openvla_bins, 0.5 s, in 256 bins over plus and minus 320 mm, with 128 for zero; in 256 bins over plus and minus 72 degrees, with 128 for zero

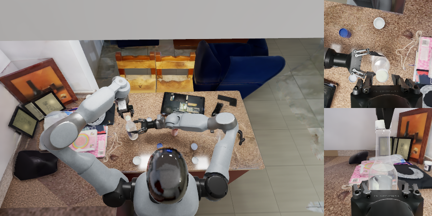R -215 133 1264, -97 14 17, -2 -84 55, 68. L -214 61 1154, 0 54 84, -98 17 -11, 47. Camera 1272, 0 -55 -84

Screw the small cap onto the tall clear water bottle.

128 128 128 128 128 128 69 128 128 128 128 76 48 121
